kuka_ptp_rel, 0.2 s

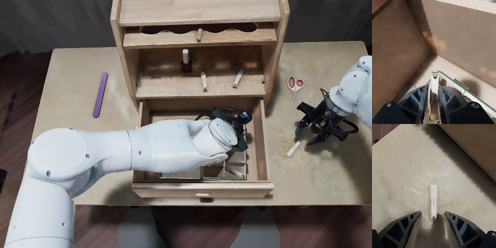R joints -3 -48 -32 -50 22 -48 72, 452 -327 64, -25 23 -94, 67 74 0, 30. L joints 14 -79 18 -83 -92 30 32, 492 -121 66, 52 -35 -78, -76 -61 -23, 13. Camera 150 -9 867, 39 5 -92, 2 -100 -5

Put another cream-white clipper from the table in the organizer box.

L: PTP_REL {A1 0.14, A2 0.45, A3 0.18, A4 -0.71, A5 0.10, A6 -0.23, A7 0.33}
L: GRIP(0.0)
